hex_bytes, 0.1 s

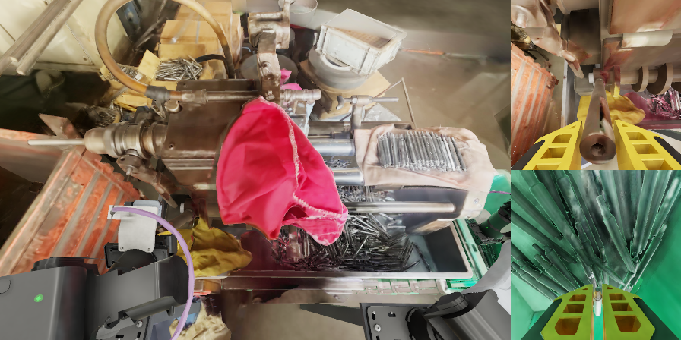R 768 845 173, 20 96 -17, 98 -18 10, 4. L -189 457 103, -2 74 67, 100 5 -2, 26. Camera 539, -1 88 48, 100 1 0

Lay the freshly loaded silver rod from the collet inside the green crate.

8008008008027FE80AFFF800800800800800800FFF
